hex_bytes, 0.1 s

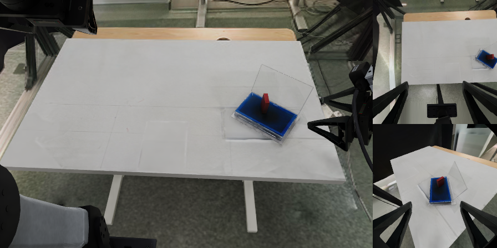R 274 432 346, -74 45 50, 61 13 78, 97. L -204 232 370, 4 87 49, 100 0 -8, 98. Camera 546, -2 80 60, 100 3 0

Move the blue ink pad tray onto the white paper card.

done
